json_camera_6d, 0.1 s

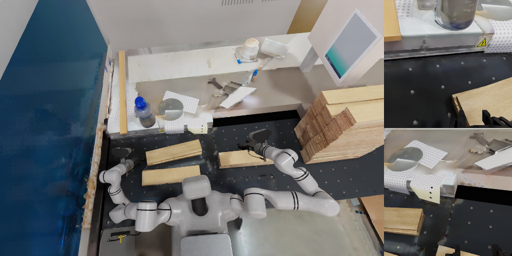R 288 87 1095, -29 -10 95, 93 -28 25, 51. L -320 183 1233, 20 -12 97, 98 2 -20, 32. Camera 1288, -2 -49 -87
{"right": {"position": [0.288, 0.087, 1.095], "rotation": [-0.244, -0.954, -0.175, 0.926, -0.283, 0.250], "gripper": 0.051}, "left": {"position": [-0.320, 0.183, 1.233], "rotation": [-0.006, -0.992, -0.126, 0.980, 0.019, -0.197], "gripper": 0.032}}

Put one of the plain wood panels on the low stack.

{"right": {"position": [0.259, 0.091, 1.112], "rotation": [-0.249, -0.961, -0.122, 0.931, -0.272, 0.242], "gripper": 0.050}, "left": {"position": [-0.322, 0.194, 1.228], "rotation": [-0.018, -0.998, -0.066, 0.980, -0.005, -0.199], "gripper": 0.031}}
